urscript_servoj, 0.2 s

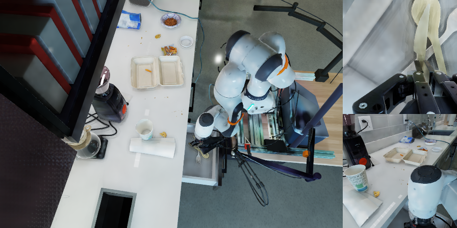R joints 42 29 0 -150 -3 178 98, 291 277 -164, -1 -1 -100, 79 61 -1, 9. Camera 407 732 1114, 5 -45 -89, -100 -9 -1
servoj([0.7377, 0.5112, 0.0064, -2.6114, -0.0574, 3.1151, 1.7073])
rq_move(228)

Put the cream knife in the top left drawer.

servoj([0.7526, 0.5059, -0.0059, -2.6165, -0.0780, 3.1233, 1.7183])
rq_move(255)
